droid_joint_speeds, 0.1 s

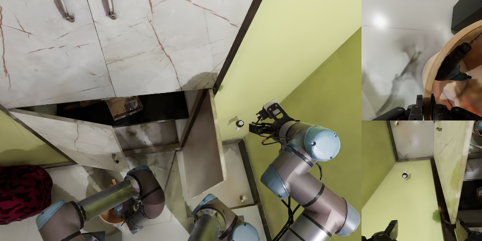R joints 44 -127 109 -95 -71 -40, 370 -379 1212, 49 -5 -87, 3 100 -3, 87. L joints 27 33 80 -196 -88 -68, 250 138 79, -1 12 -99, -10 99 13, 13. Camera 102 25 1999, 35 -13 -93, -10 -99 10

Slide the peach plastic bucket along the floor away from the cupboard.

[0.00, 0.00, 0.00, 0.00, 0.00, 0.00, 0.01, -0.09, -0.05, -0.03, 0.08, 0.00, -0.02, 1.00]
